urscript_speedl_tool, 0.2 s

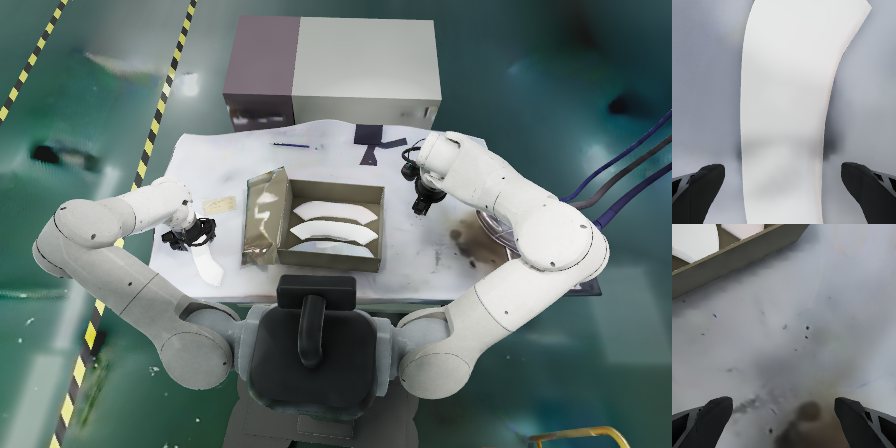R 242 949 553, 3 99 14, 51 -13 85, 59. L -408 1121 509, 0 100 0, 93 0 36, 67. Camera 1150, 0 89 46, 100 0 0

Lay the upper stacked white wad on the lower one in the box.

speedl(in_tool([0.000, 0.000, 0.000, 0.00, 0.00, 0.00]), a=5) # right
rq_move(72) # right
speedl(in_tool([-0.003, 0.000, 0.017, 0.00, 0.00, 0.00]), a=5) # left
rq_move(43) # left
